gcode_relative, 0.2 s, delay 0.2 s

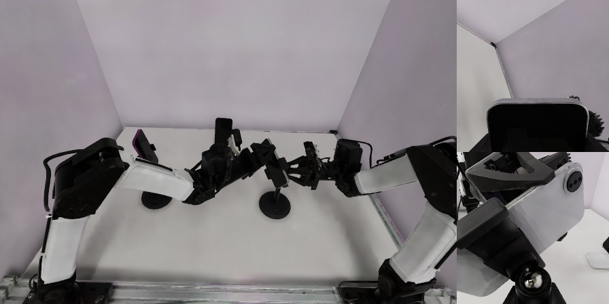R 310 -175 182, 6 100 -6, 100 -6 0, 26. L 331 -110 232, 61 -80 -1, -37 -29 88, 71. Camera -171 3 672, 75 0 -66, 1 -100 2

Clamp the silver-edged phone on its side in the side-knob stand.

T1 G91 G1 X0.0 Y0.0 Z0.0 A0.0 B0.0 C0.0 S0.0
T2 G91 G1 X1.3 Y1.3 Z-6.7 A-3.8 B7.2 C0.7 S30.6
